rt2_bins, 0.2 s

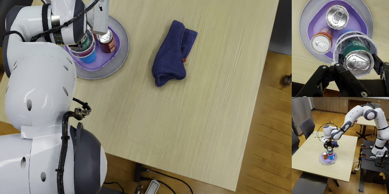R 625 194 188, -2 2 -100, -96 -27 2, 58. Camera 260 -123 1222, 22 6 -97, 26 -97 0

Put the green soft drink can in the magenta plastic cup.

0 124 127 123 128 128 128 204
